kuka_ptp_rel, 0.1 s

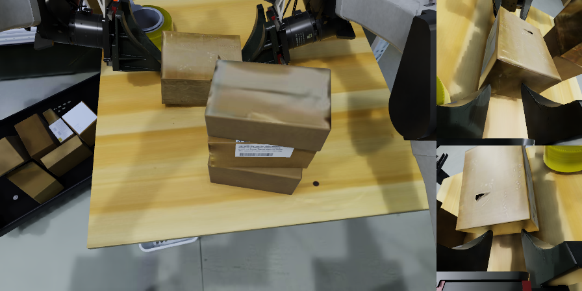R joints 13 152 128 -56 -76 -61, 461 -43 53, -17 96 -24, 95 10 -31, 46. L joints -4 135 102 -35 76 43, 461 120 78, 2 -97 -23, -91 -12 41, 47. Camera 53 -16 528, 44 3 -90, 2 -100 -3

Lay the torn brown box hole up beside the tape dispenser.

R: PTP_REL {A1 -0.34, A2 0.48, A3 -0.46, A4 0.06, A5 0.16, A6 -0.26}
L: PTP_REL {A1 0.22, A2 0.89, A3 0.30, A4 -0.93, A5 -0.21, A6 1.00}
L: GRIP(46.4)
